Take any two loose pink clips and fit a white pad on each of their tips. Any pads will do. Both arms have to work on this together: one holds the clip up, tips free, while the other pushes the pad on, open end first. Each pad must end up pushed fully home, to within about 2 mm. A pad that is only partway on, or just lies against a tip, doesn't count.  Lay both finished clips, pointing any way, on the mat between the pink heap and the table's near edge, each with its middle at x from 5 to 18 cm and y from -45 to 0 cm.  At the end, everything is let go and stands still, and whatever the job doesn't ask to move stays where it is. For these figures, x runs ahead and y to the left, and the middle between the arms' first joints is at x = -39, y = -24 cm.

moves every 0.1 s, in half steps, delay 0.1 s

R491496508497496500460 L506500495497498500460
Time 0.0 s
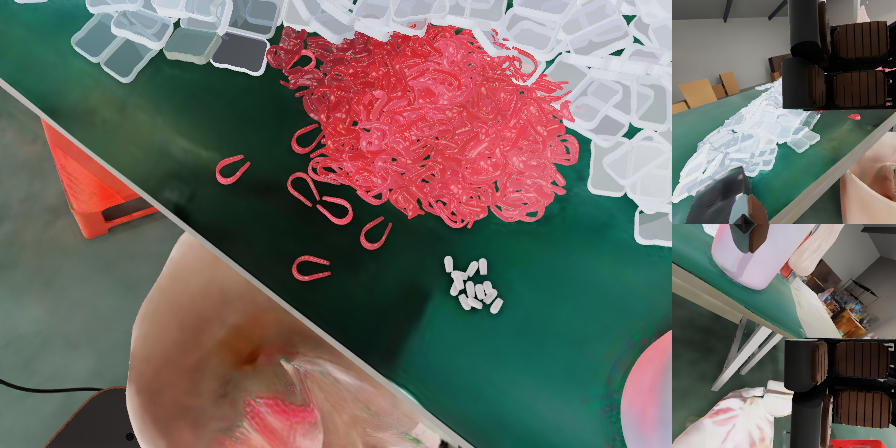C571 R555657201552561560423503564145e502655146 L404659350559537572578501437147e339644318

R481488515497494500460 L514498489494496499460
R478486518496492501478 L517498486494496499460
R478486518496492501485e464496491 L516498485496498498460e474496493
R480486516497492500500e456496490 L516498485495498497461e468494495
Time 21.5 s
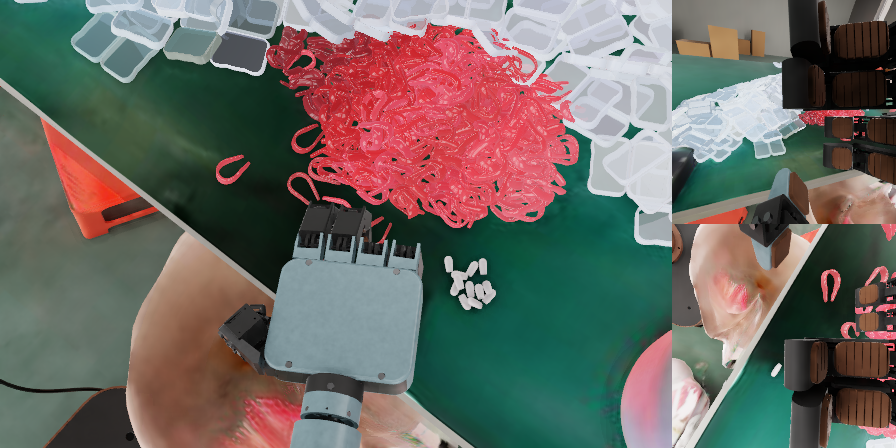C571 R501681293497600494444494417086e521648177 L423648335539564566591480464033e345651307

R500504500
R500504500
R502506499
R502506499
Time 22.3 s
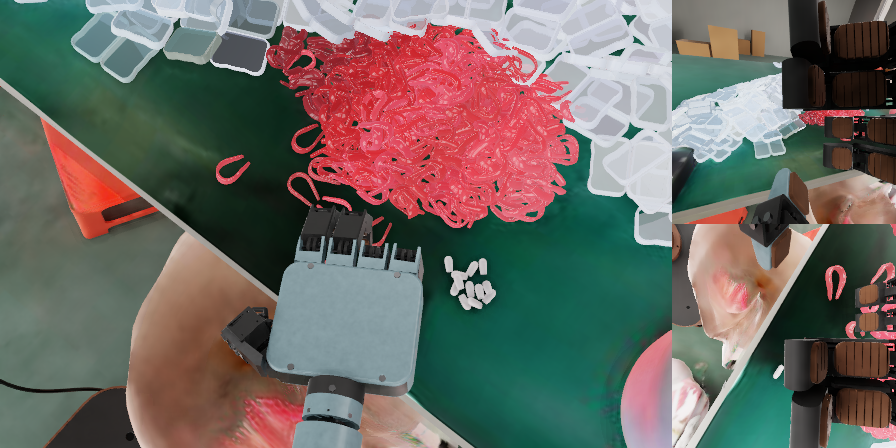C571 R501683293497600494444494417086e521648177 L423648335539564566591480464033e345651307

R502504499
R502504499
R500506500
R500506500
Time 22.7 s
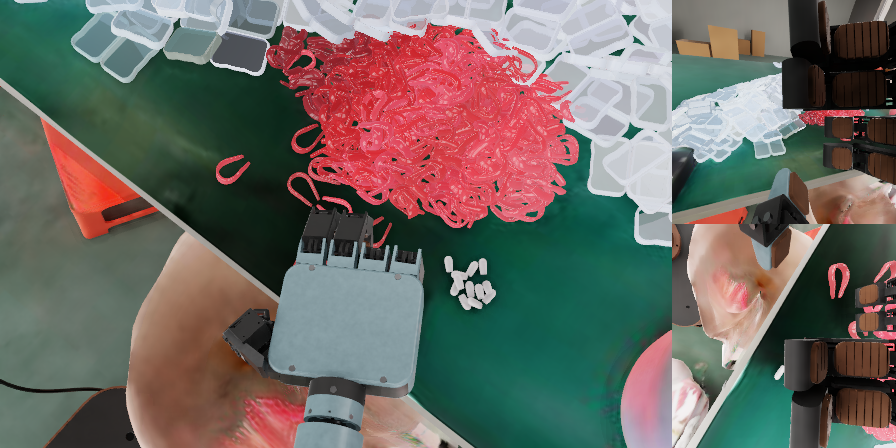C571 R501684293497600494444494417086e522648177 L423648335539564566591480464033e345651307

R500504500
R500504500
R500504500
R499506498
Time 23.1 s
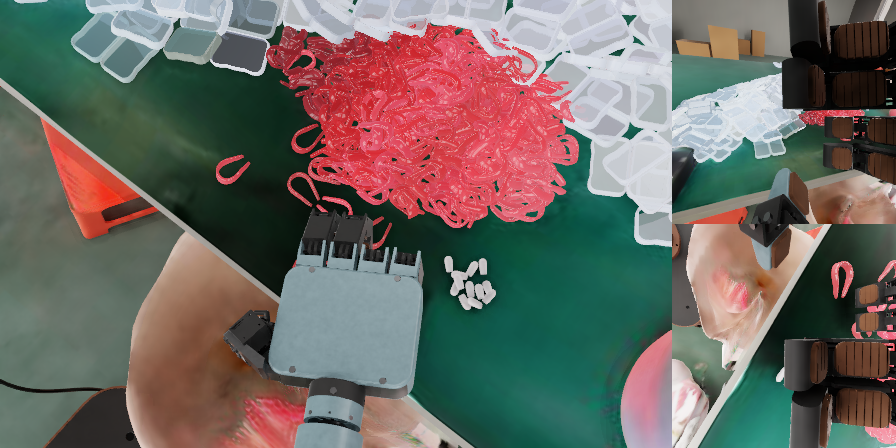C571 R501685293497600494444494417086e522648177 L423648335539564566591480464033e345651307

R499506498
R500504500
R500504500
R500504500
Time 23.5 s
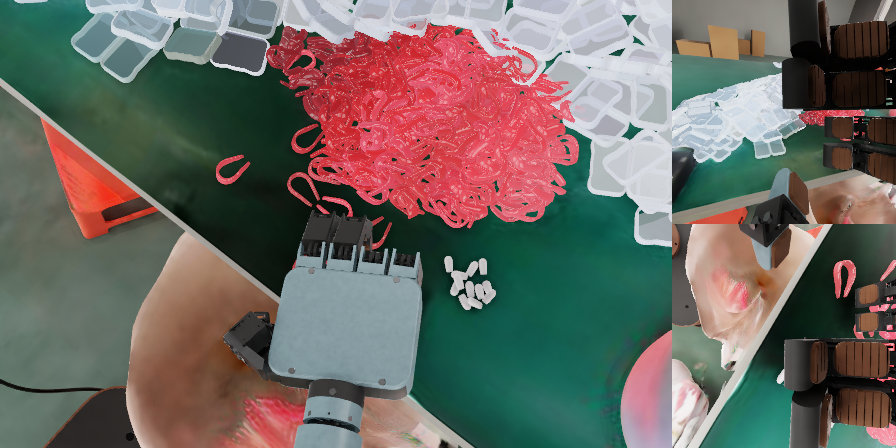C571 R501686293498600494444494417085e522648177 L423648335539564566591480464033e345651307

R500504500
R500504500
hold
hold
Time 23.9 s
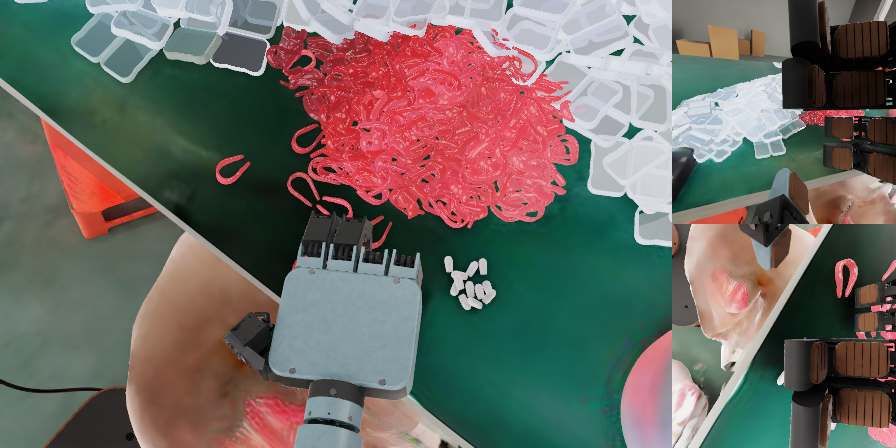C571 R501686293497600494444494417085e522648177 L423648335539564566591480464033e345651307

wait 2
R499500493
R500498487
R500500490
R500500490
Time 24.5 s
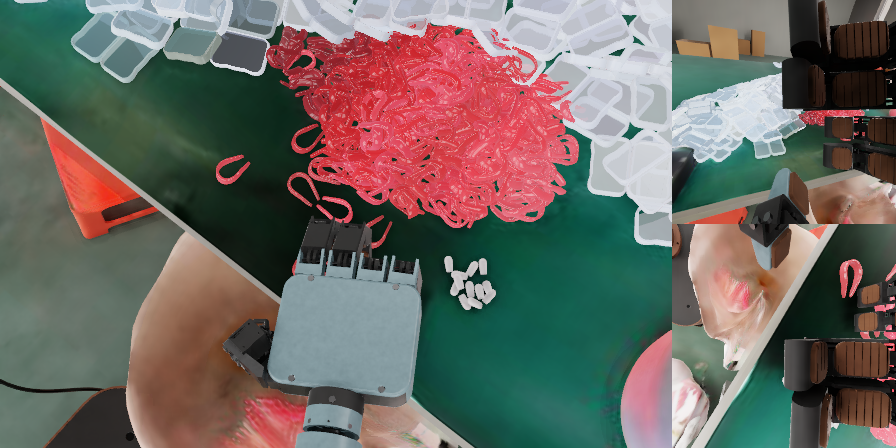C571 R501686292498600494444494417086e522649176 L423648335539564566591480464033e345651307

R500500487
R500500487
R499500493
R499500496
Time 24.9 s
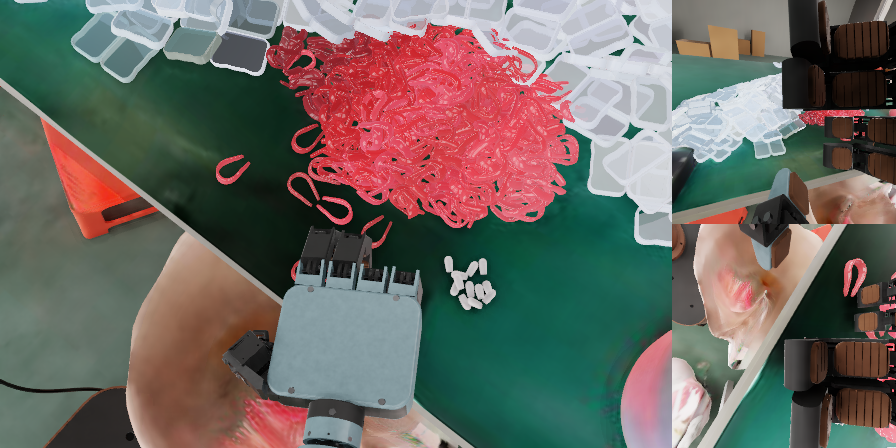C571 R501686290498600494444494417086e522649174 L423648335539564566591480464033e345651307

R498500494
R496502493
R498500491
R499500493
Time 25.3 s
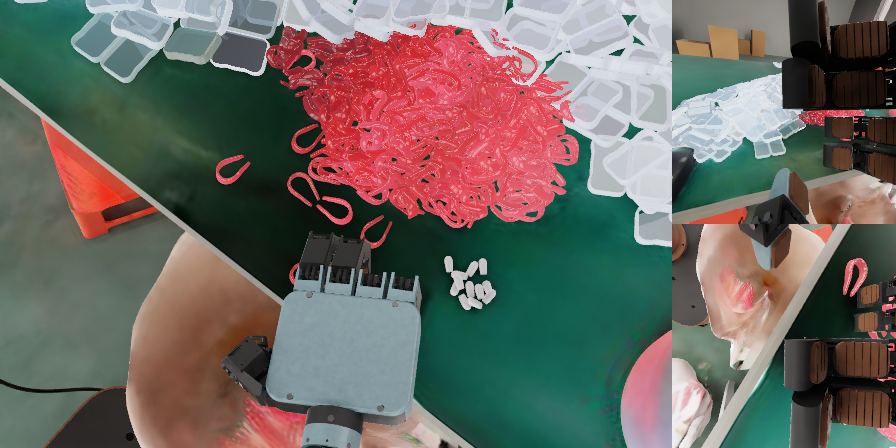C571 R501686288498600494444494417086e522650173 L423648335539564566591480464033e345651307

R498502494
R497500497
R499500496
R498500494
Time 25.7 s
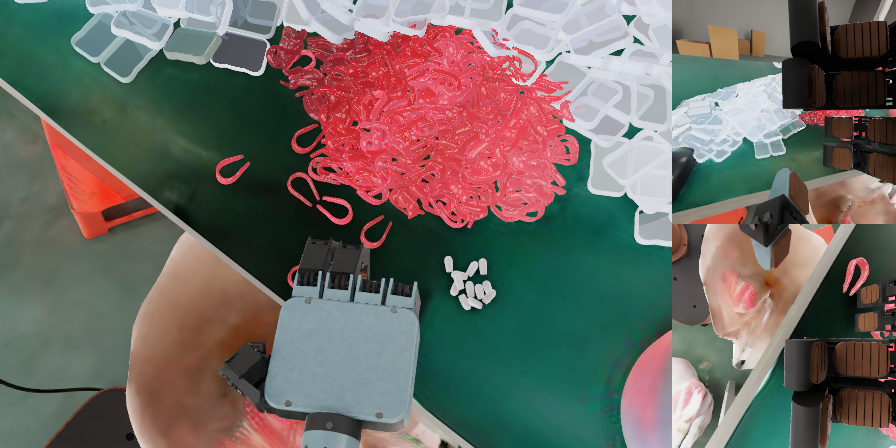C571 R500686287498600494444494417086e522650172 L423648335539564566591480464033e345651307

R496502495
R497502497
R497500497
R496500495
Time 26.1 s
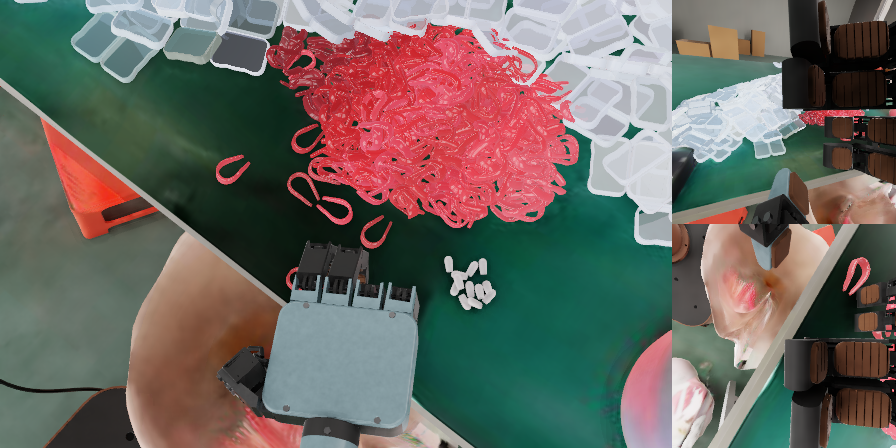C571 R500686286498600494444494417086e522650171 L423648335539564566591480464033e345651307

R496500495
R499502496
R499500496
R496500495
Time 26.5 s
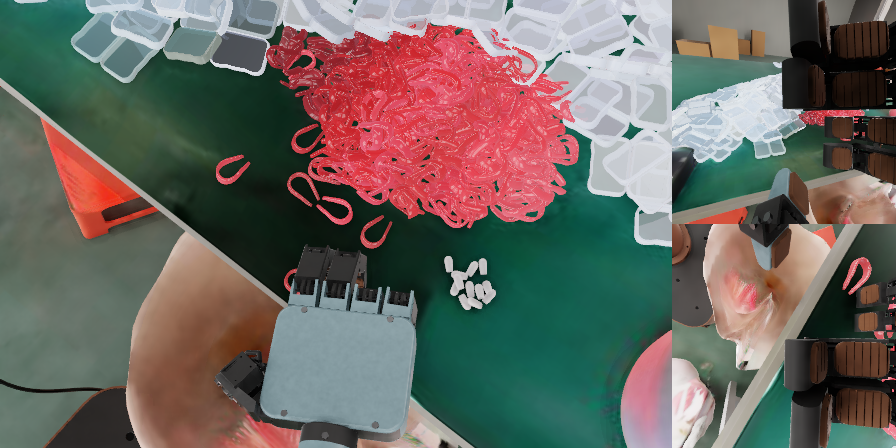C571 R500686285498600494444494417086e522651170 L423648335539564566591480464033e345651307

hold
hold
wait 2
R504496505
R506492508
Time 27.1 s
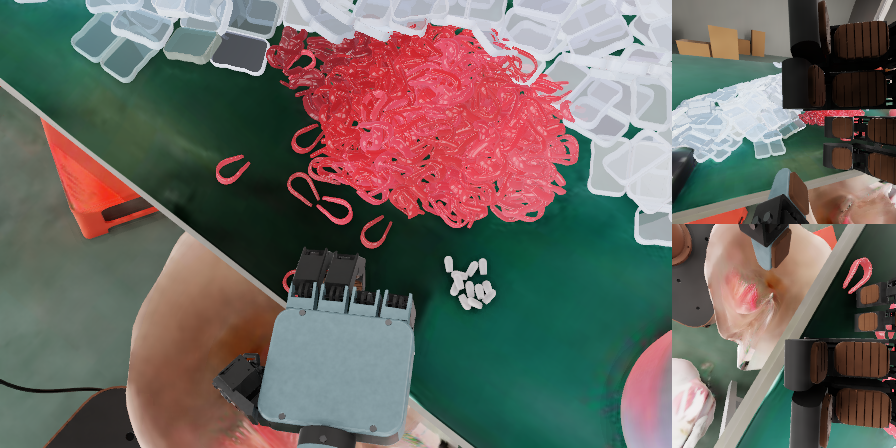C571 R499686285498600494444493417086e522651170 L423648335539564566591480464033e345651307

R504476505
R501460502
R498472501
R498492501
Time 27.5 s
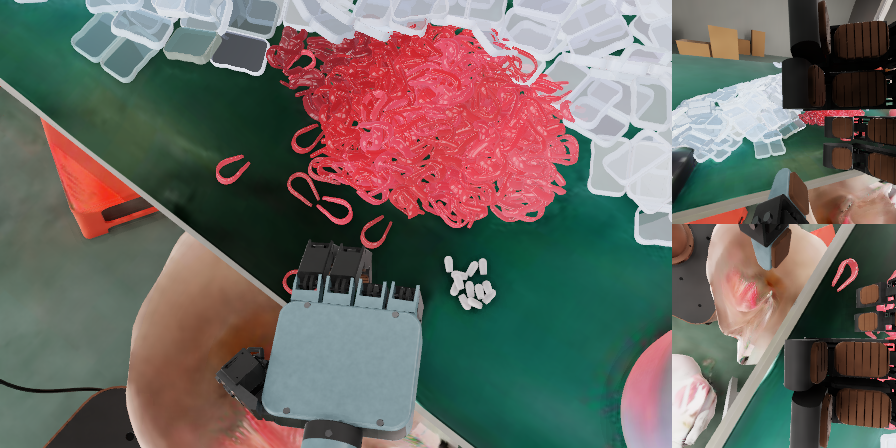C571 R500682285498600493444494417086e522651170 L423648335539564566591480464033e345651307

hold
hold
R504500499e502500499
R514498501504502502500e509500495
R525498503508504504500e516498492
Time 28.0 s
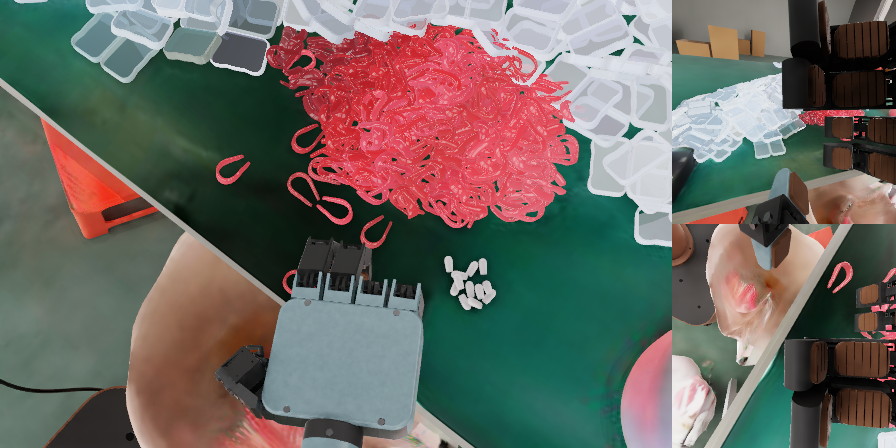C571 R501680286497600495444494417086e523650170 L423648335539564566591480464033e345651307

R537500501510506500500e522496489
R544498500511506501500e528494487
R548498499511502501500e531492485
R550500498513500500500e532492482
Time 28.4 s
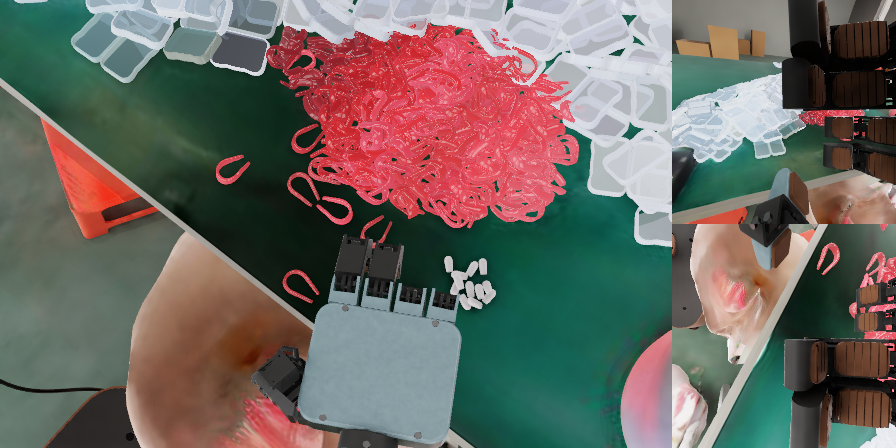C571 R508680286494600503441499419086e527650168 L423648335539564566591480464033e345651307

R547502495513500500500e530492483
R545504492510500500500e530490483
R539504491507498499500e527490486
R531504493506498501500e522492489
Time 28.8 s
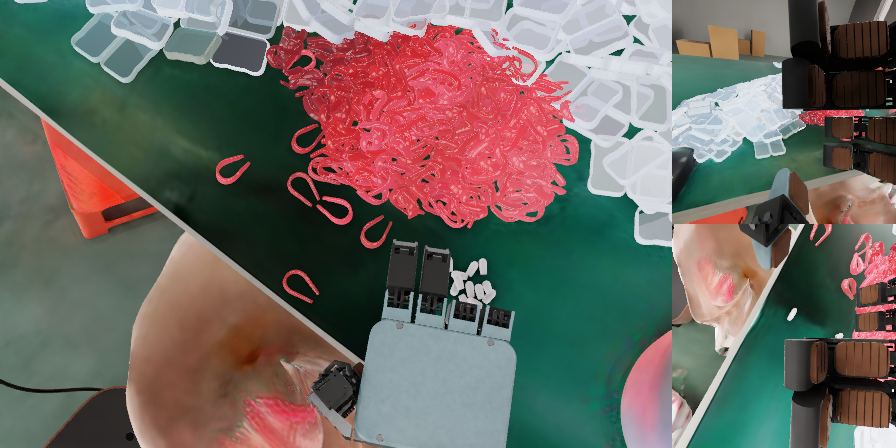C571 R517680285492599512441505419086e533648164 L423648335539564566591480464033e345651307

R525504493e518492490
R516504495502498499500e511496494
R506502498e505498496
hold
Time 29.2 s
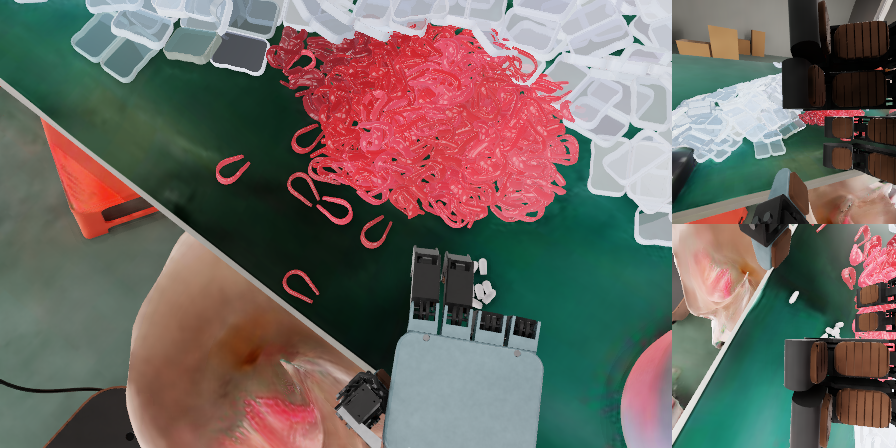C571 R521680284491599515443507418086e537646162 L423648335539564566591480464033e345651307

hold
hold
hold
R498502501500500500460
R498504501500500500460
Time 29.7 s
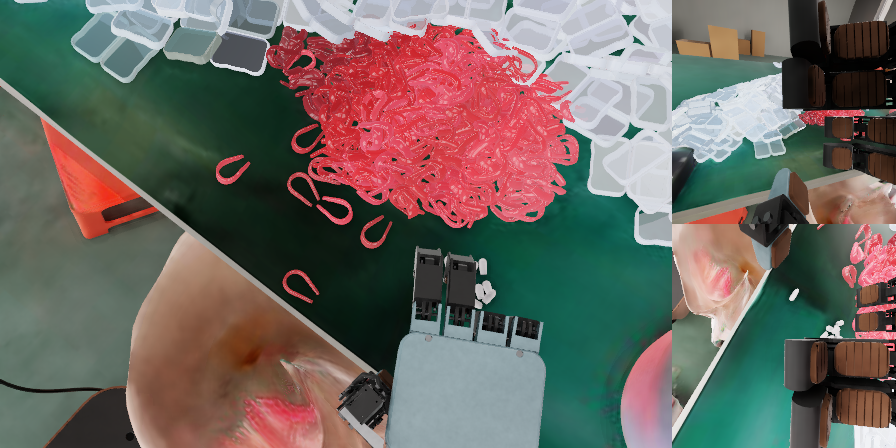C571 R521680284491599515443507418068e537646162 L423648335539564566591480464033e345651307

R498504501500500500479
R497504500500500500486
R499502498500500500495
hold
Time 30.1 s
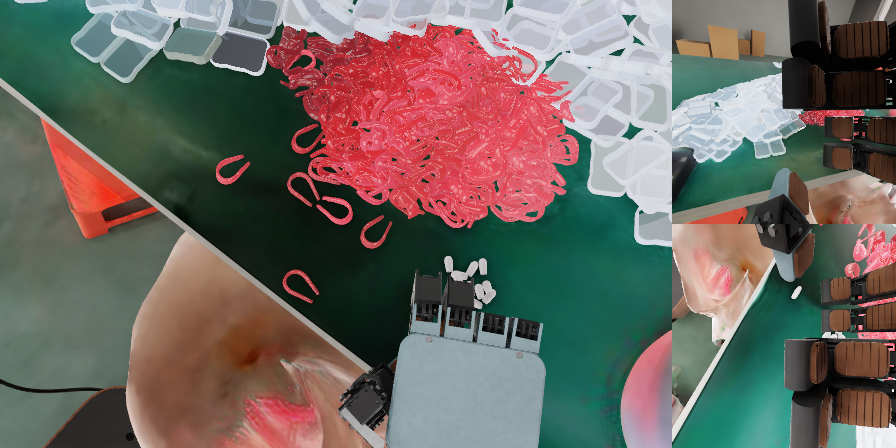C571 R521681284492599514442507419026e537646163 L423648335539564566591480464033e345651307

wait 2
R504512502
R508522501
R511524501497500497500
R507516502
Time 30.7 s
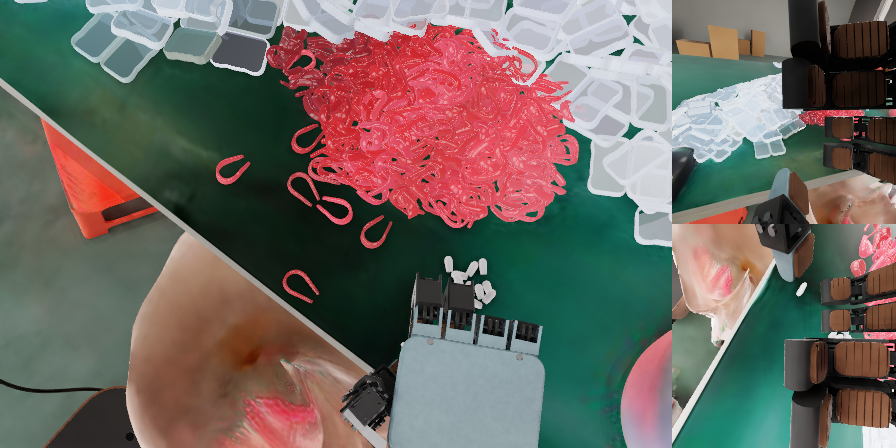C571 R522684284491599514442507418026e537646163 L423648335539564566591480464033e345651307

R501512502
R500516500
R496512493
R491504486
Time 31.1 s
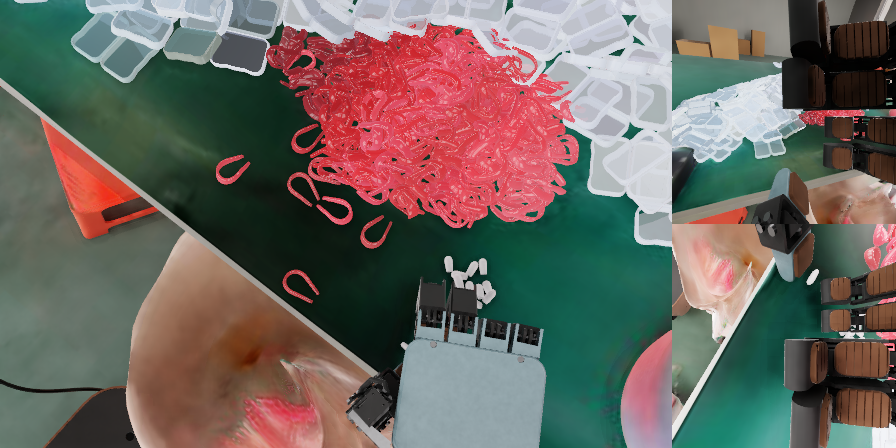C571 R523687284492599513442507419026e537646164 L423648335539564566591480464033e345651307

R489502486
R490502488
R494502489
R498492494
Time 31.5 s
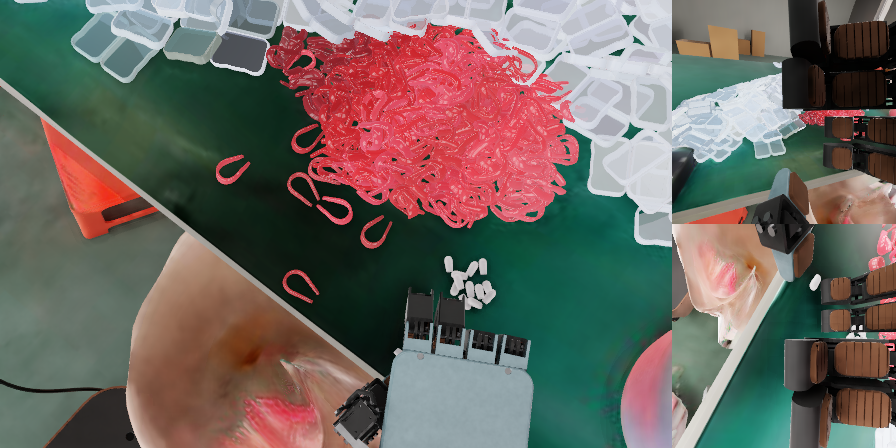C571 R520688282492599514443507418027e536647162 L423648335539564566591480464033e345651307

R499484498
R494474508
R490466516
R493478511
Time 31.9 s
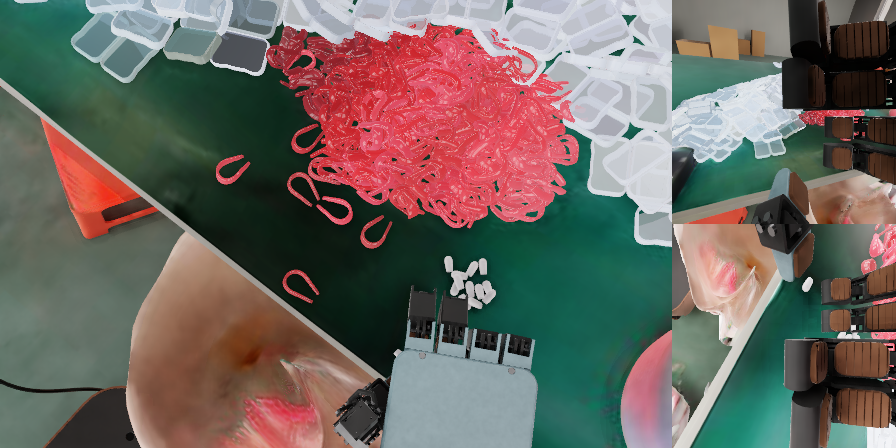C571 R521684282494599513442507419027e536647161 L423648335539564566591480464033e345651307

R497494503
hold
hold
L507502499496498498500e503504495
L523510499488492494500e515510480
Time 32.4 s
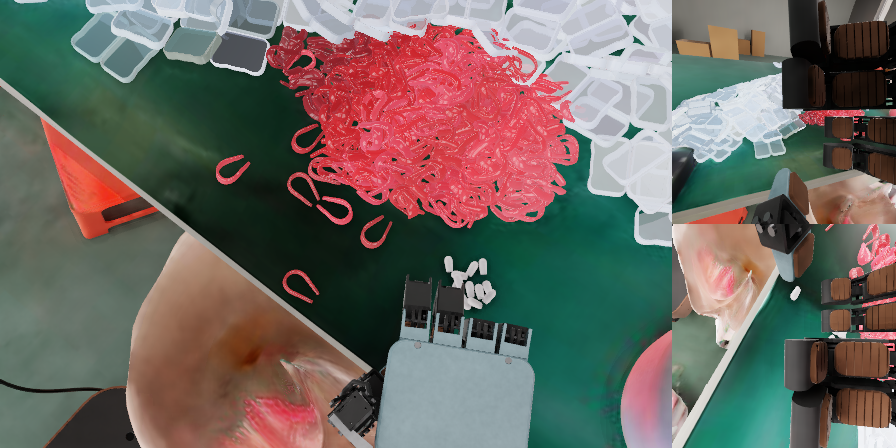C571 R520682283493599514443507418027e536647161 L423648335539564566591480465033e346651306

L546522499478482492500e530518460
L567534497466476489500e543524442
L581544491458472490500e554522430
L594556483451468491500e565518416
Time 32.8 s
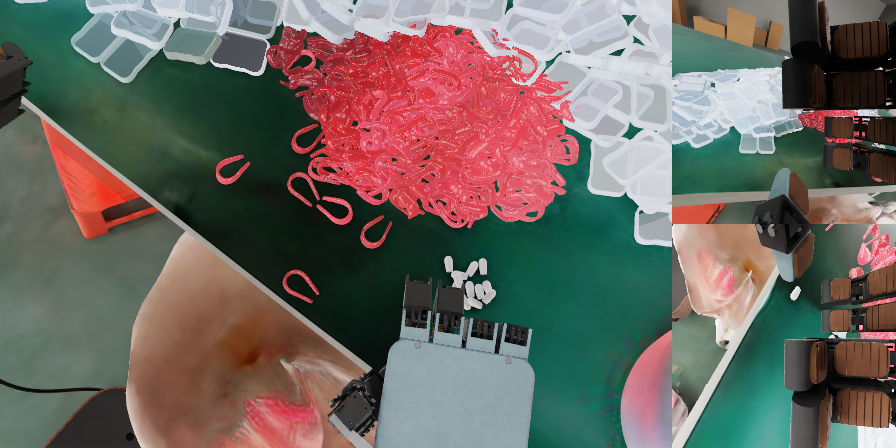C571 R520682283493599514443507418027e536647161 L435653335535574558594469484033e353654297

L602564471448468493500e572512405
L610570454446468497500e578500400
L614568438446470500500e580488399
L613562423447476502500e579476404
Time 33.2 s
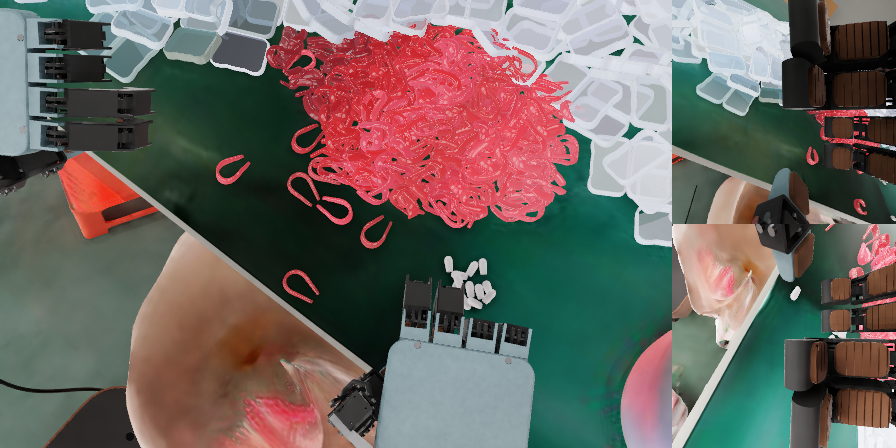C571 R520682283493599514443507418027e536647161 L457668328525591533592467520033e368656278

L610550413453480505500e576466412
L600532411458484506500e566460423
L591520413464488506500e558458435
L575508424473492504500e548460451
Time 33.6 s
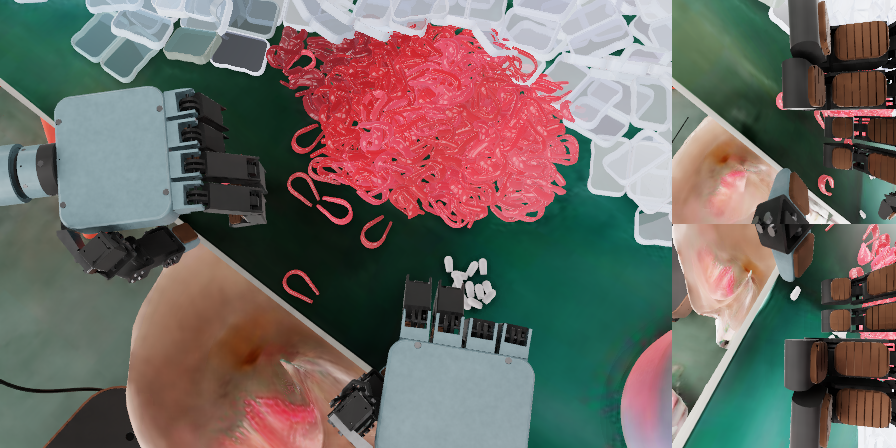C571 R520682283493599514443507418027e536647161 L480678310518598505588482543033e383649260

L556500442480496504500e535468464
L533496465488498502500e520480481
L513498487e506492492
hold
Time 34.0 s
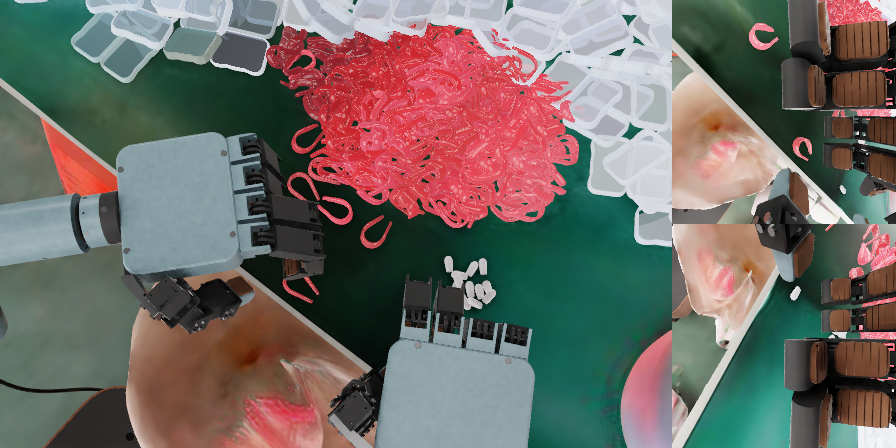C571 R520682283493599514443507418027e536647161 L490678300516599493587489547033e389643254

hold
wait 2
L507510505e506500511
L520530518e518500532
L530538527497498497500e528498547
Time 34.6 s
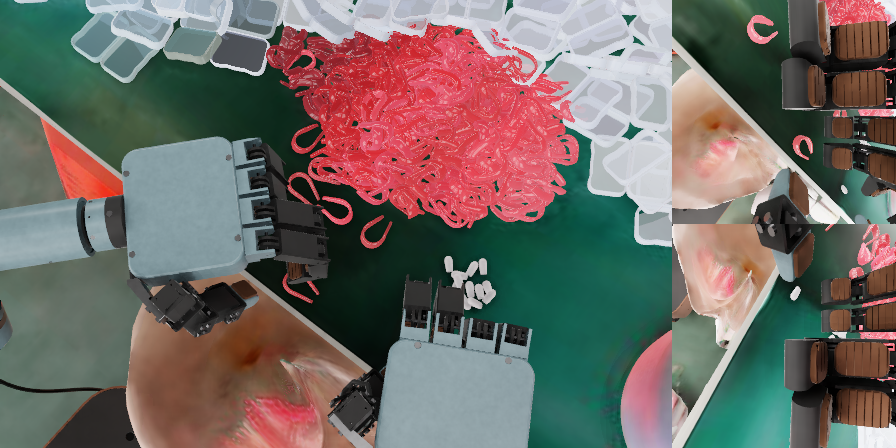C571 R520682283493599514443507418027e536647161 L491681300516599493588489547033e390643255

L525528521e523498538
L512510508e510498518
hold
hold
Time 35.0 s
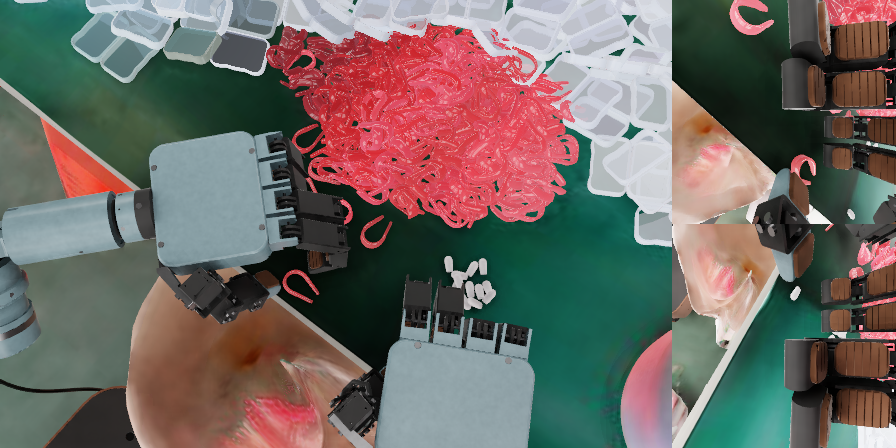C571 R520682283493599514443507418027e536647161 L495685304517598492587489548033e394643261

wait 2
L500502500
L500504500
L500504500
L500504500e485512510
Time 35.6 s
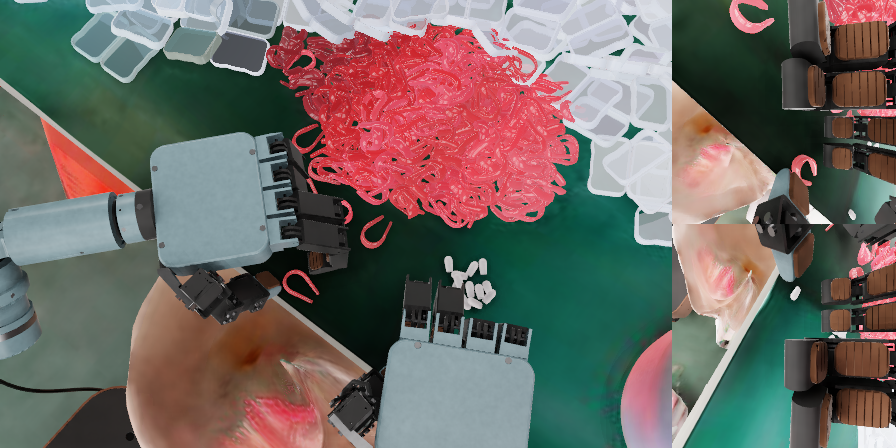C571 R520682283493599514443507418027e536647161 L495686303517598492587489548033e394643261

L500506500e482514512
L499508498
L500506500
hold
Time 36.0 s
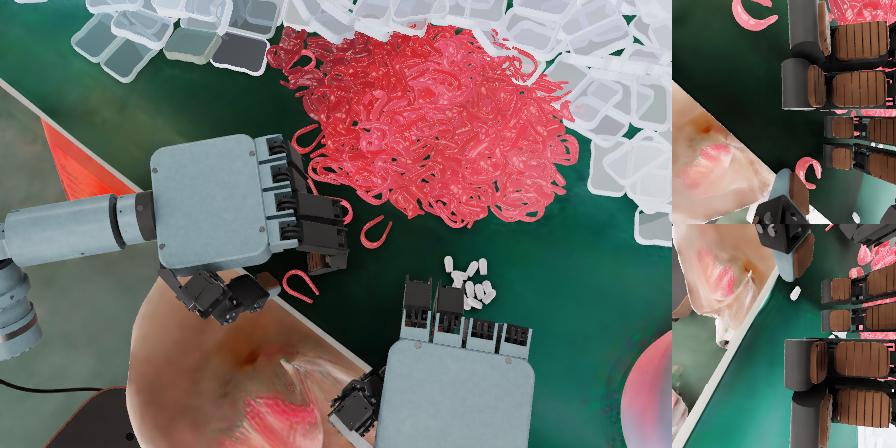C571 R520682283493599514443507418027e536647161 L495687304517598492587489548033e392645263

L500504500
L500506500e488508510
L500504500e486510511
L500506500
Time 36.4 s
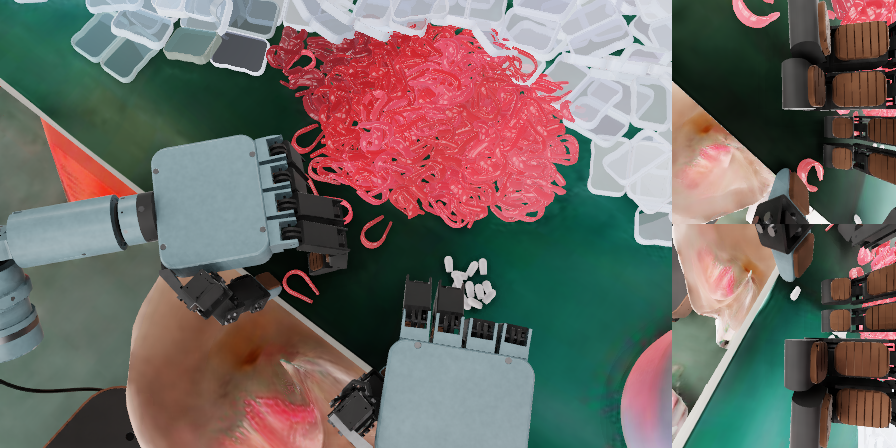C571 R520682283493599514443507418027e536647161 L495688304517598492587489548033e391646264

L500500500
L500500500
hold
hold
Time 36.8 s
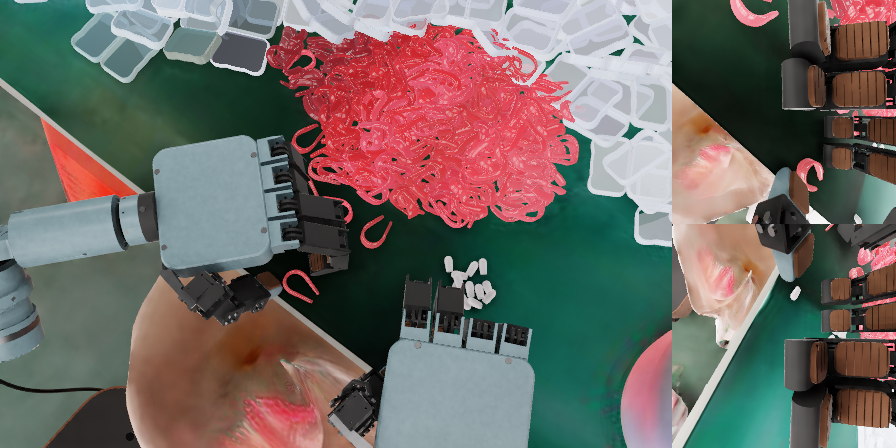C571 R520682283493599514443507418027e536647161 L495688304517598492587488548033e390646264

hold
L500502500
hold
hold
hold
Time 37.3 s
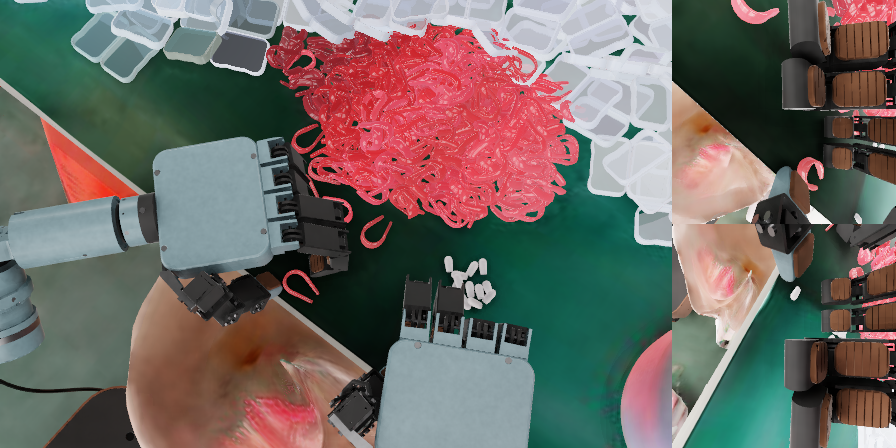C571 R520682283493599514443507418027e536647161 L495688303518598492587488548032e390646264

hold
L498504501500500500481
L498504501500500500481
L500504500
hold
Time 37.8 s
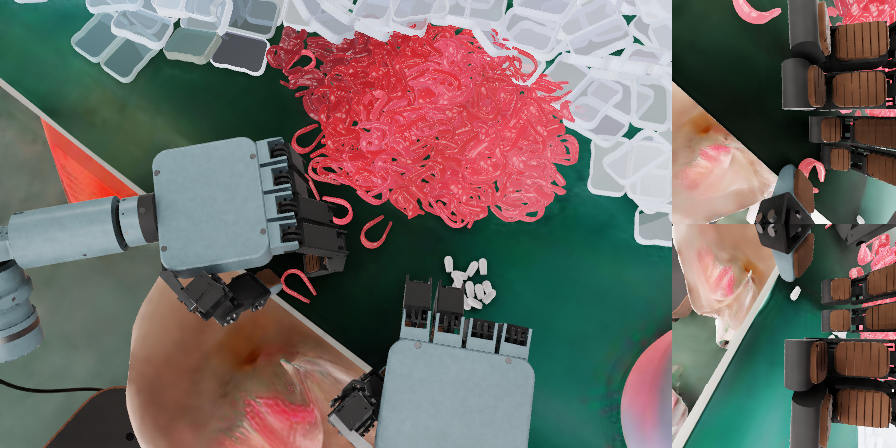C571 R520682283493599514443507418027e536647161 L495688304518598492587488548017e390646264

hold
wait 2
L500474500
L500448497502500499500
L500468497
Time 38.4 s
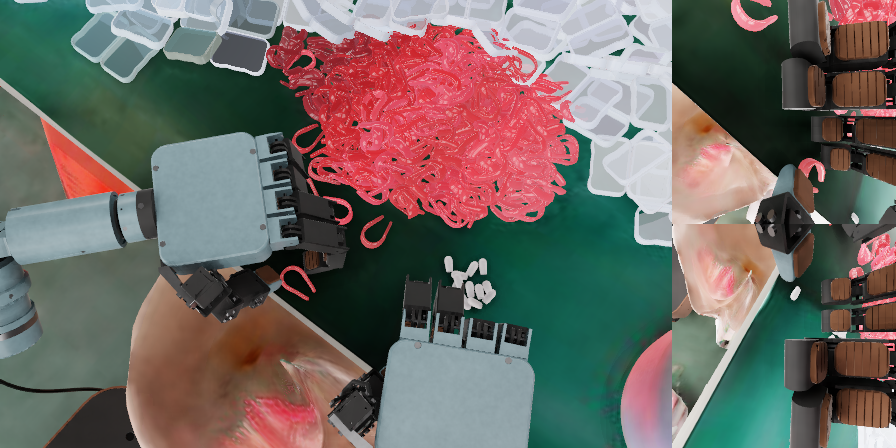C571 R520682283493599514443507418027e536647161 L495685304517598492587489548018e390646264

L499492498
hold
hold
hold
